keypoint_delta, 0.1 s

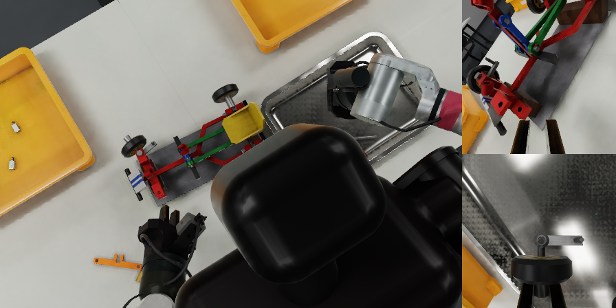R 226 1227 370, -17 95 27, 5 28 -96, 14. L -128 1201 91, 1 53 85, 76 54 -35, 16. Camera 1285, 0 98 18, 100 0 0

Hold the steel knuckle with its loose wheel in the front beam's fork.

R500502501500504486499496513 L500500500497498501504503498
